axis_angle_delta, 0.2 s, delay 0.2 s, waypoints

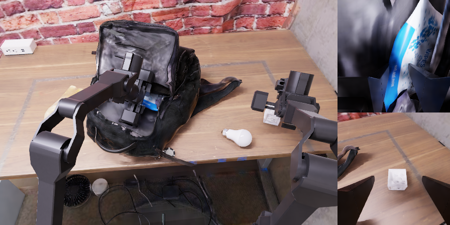R 410 -431 115, 70 -30 -65, -40 -91 -1, 86. L 507 17 82, 48 -26 -84, 74 -39 55, 30. Camera -120 -25 739, 65 -4 -76, -9 -100 -2

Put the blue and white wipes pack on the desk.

right position: 0.1 -0.1 0.4; rotation: -0.32 -0.62 -0.72 0.5; gripper: 8.6
left position: -0.6 0.5 0.7; rotation: 0.43 0.90 0.07 0.9; gripper: 2.3
